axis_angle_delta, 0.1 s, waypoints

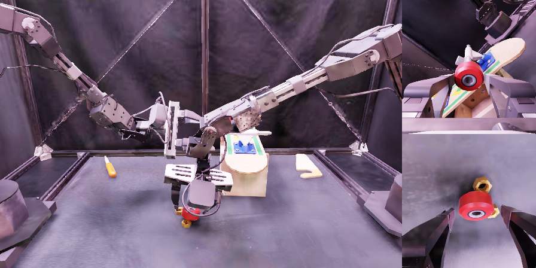R 57 46 30, 11 18 -98, -2 98 18, 57. L 180 0 180, -9 -100 -2, -65 8 -75, 43. Camera -467 43 409, 94 -4 -34, -4 -100 0

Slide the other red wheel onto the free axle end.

right position: 0.0 -0.2 -0.2; rotation: -0.08 0.57 -0.82 0.2; gripper: 1.5
left position: 0.0 0.0 0.0; rotation: -0.45 0.55 -0.70 0.4; gripper: 0.0
